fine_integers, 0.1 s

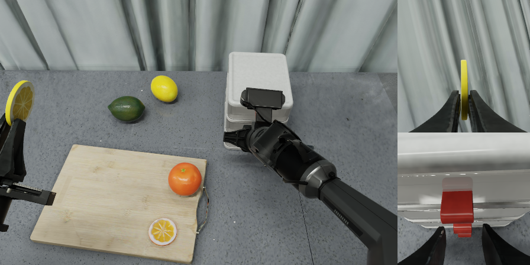R 449 -108 77, 65 -2 -76, -4 -100 -1, 28. L 246 233 347, 90 -21 39, -13 -97 -23, 5. Camera 2 4 653, 62 2 -78, 3 -100 0
44868,-10849,7734,29412,-734,10958,2769,24644,23305,34710,-16765,4113,-26095,493

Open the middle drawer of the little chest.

44868,-10849,7734,29406,-710,10958,2272,24658,23308,34685,-16781,4107,-26076,68
